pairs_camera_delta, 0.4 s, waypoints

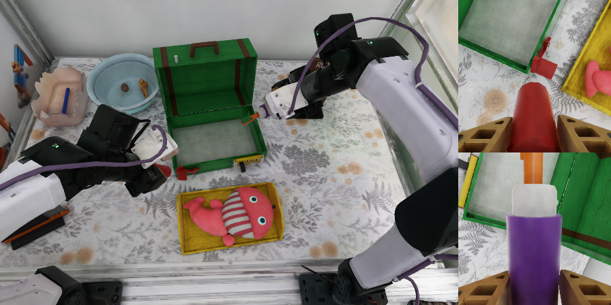R 123 -117 630, -50 15 85, -43 -90 -9, 32. L -171 41 611, 30 13 95, 61 74 -29, 32. Camera 702, 6 -48 -88

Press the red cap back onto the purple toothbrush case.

R: position x=+0 y=+0 z=+0 grip=-10 | L: position x=+56 y=-45 z=-22 rotation rx=+17.6 ry=+15.7 rz=-11.3 grip=-32
